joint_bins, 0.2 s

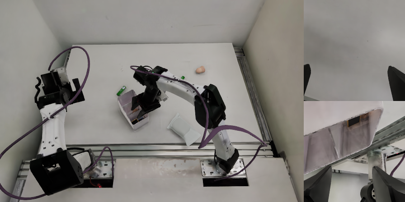R joints 46 125 109 -68 -20 105, 240 95 121, -18 31 -93, -83 -55 -2, 49. L joints 19 63 54 -37 0 1, 280 402 188, 65 23 -73, 30 -95 -3, 90. Camera -175 21 939, 50 0 -86, -1 -100 -1

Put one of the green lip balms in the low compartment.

121 128 138 127 141 114 137 128 128 128 128 128 128 253
